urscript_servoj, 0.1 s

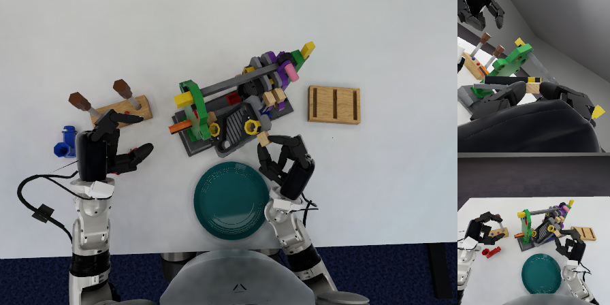R joints 13 -11 26 -17 -21 -5 -52, 283 -68 158, 70 69 17, 45 -61 65, 18, tips -12 68 124, -12 95 121, -48 41 56. L joints 9 34 6 -22 -2 0 4, 296 163 188, 45 -84 -30, 75 16 65, 45, tips 11 50 125, 12 103 133, 47 35 55. Camera 155 15 692, 20 -1 -98, -3 -100 1
servoj([0.2244, -0.1848, 0.4521, -0.2903, -0.3688, -0.0936, -0.9055]) # right
rq_move(207) # right
set_thumb([-0.012, 0.068, 0.124]) # right
set_index([-0.012, 0.095, 0.121]) # right
set_middle([-0.048, 0.041, 0.056]) # right
servoj([0.1485, 0.5887, 0.1032, -0.3777, -0.0418, -0.0063, 0.0633]) # left
rq_move(133) # left
set_thumb([0.011, 0.050, 0.125]) # left
set_index([0.012, 0.103, 0.133]) # left
set_middle([0.047, 0.035, 0.055]) # left

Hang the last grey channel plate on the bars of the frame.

servoj([0.1884, -0.1641, 0.4507, -0.2542, -0.3615, -0.0832, -0.9050]) # right
rq_move(255) # right
rq_move(120) # left
set_index([0.012, 0.102, 0.132]) # left
